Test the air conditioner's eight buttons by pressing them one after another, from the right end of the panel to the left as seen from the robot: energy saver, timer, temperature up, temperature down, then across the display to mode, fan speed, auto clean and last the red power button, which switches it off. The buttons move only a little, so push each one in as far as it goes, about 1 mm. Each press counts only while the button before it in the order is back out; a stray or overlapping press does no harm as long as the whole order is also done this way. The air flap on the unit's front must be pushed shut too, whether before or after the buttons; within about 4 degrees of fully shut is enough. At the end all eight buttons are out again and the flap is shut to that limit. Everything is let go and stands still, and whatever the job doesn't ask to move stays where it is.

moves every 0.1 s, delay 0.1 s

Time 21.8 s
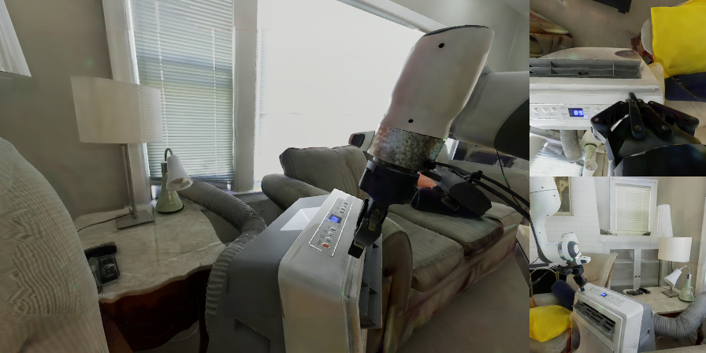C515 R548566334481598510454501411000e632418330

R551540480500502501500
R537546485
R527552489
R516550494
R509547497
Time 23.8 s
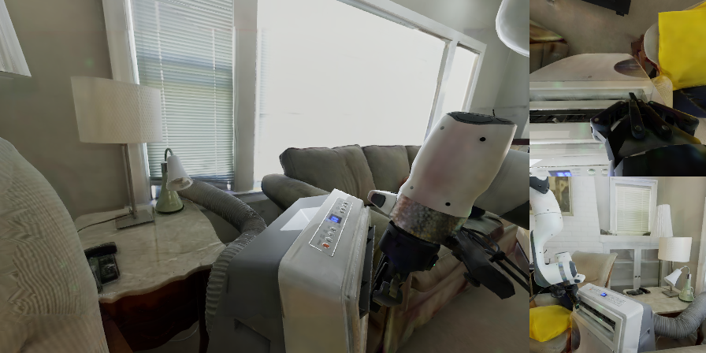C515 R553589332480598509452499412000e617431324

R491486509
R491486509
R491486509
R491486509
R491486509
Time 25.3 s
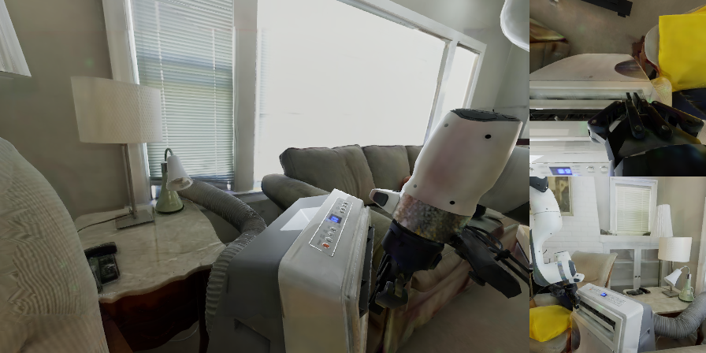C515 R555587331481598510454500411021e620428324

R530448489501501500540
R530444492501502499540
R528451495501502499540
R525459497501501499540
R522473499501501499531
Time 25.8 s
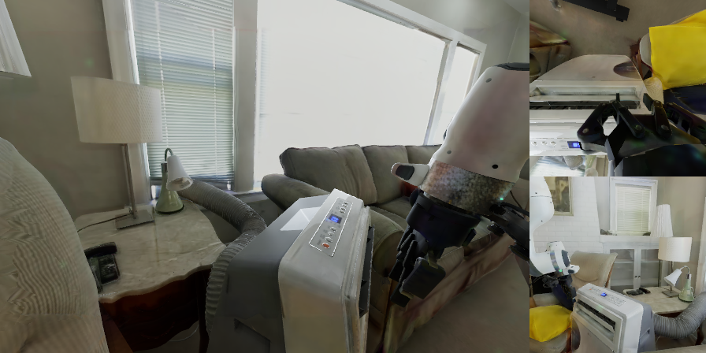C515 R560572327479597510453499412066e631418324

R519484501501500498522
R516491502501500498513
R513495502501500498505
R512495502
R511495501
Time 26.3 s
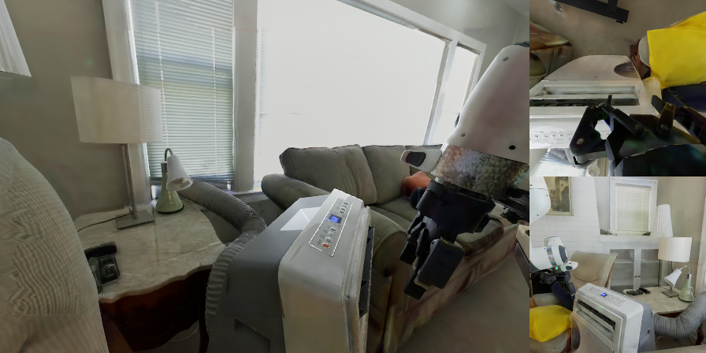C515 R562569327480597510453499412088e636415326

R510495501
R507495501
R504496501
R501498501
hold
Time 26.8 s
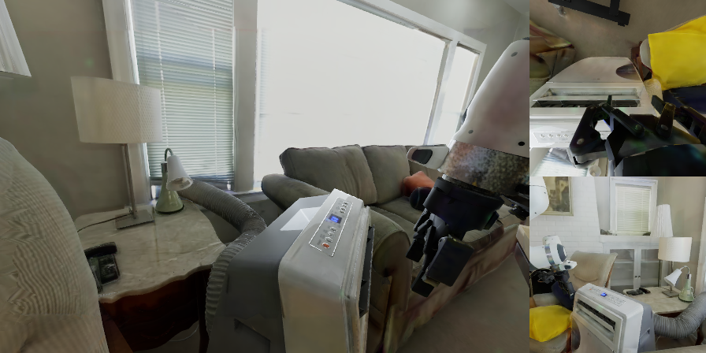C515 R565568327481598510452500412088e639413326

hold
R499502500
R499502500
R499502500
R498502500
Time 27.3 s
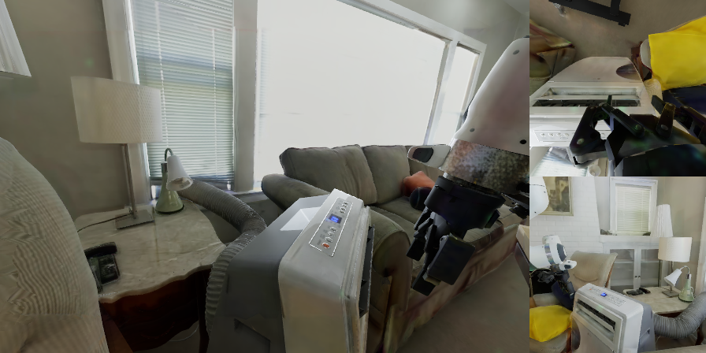C515 R565568327481598511453500412088e639413326

R498502500
R498502500
R498502500
R498502500
R498502500
R498502500
R498502500
R498501500
R498501500
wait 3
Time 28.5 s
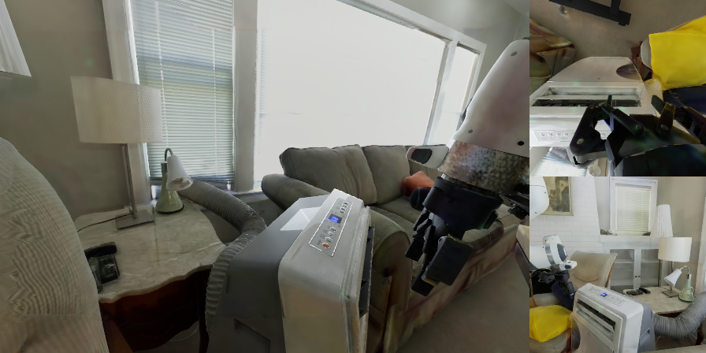C515 R565568328481598511453501412088e639413326

hold
hold
hold
hold
hold
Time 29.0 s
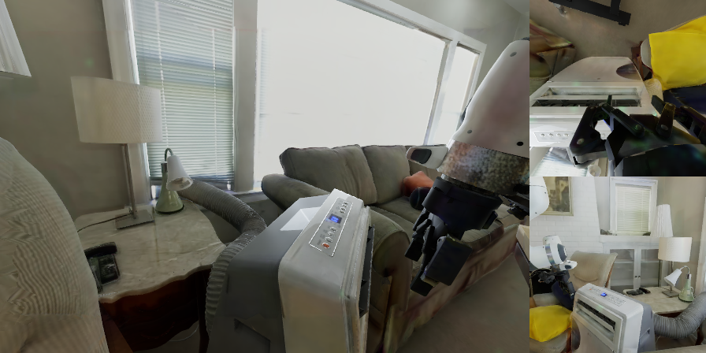C515 R564568328481598511453500412088e638413326

hold
hold
hold
hold
hold
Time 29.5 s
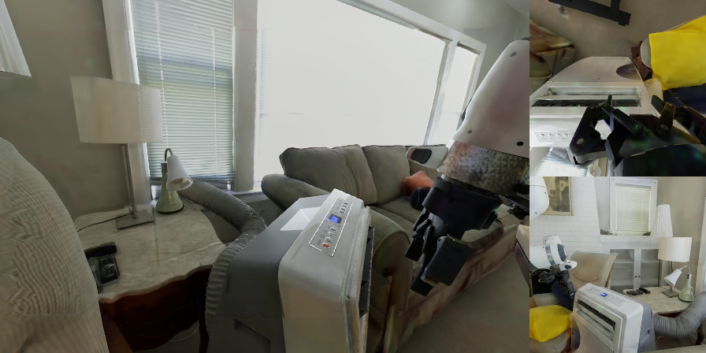C515 R564568328481598511453500412088e638413326

hold
hold
hold
hold
hold
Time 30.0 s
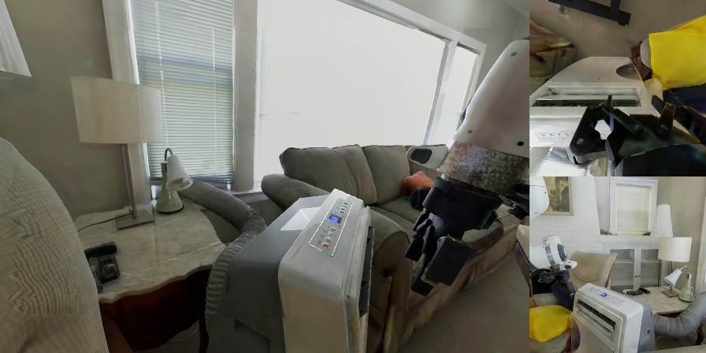C515 R564568327481598511453500412088e638413326

done
